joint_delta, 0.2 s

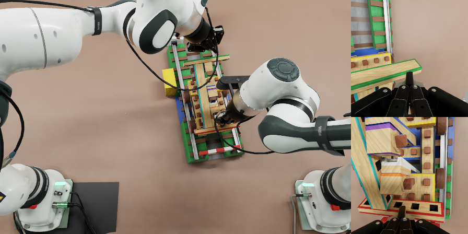R joints 74 -20 -14 -155 6 147 45, 198 -135 196, -3 23 -97, 17 -96 -24, 0. L joints -35 18 -22 -102 -14 147 -54, 418 -103 314, 9 -53 -84, 14 -83 54, 0. Camera -93 19 1035, 35 1 -94, 0 -100 -1

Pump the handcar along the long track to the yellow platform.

R505533498524514497491500 L501500498498496502501501
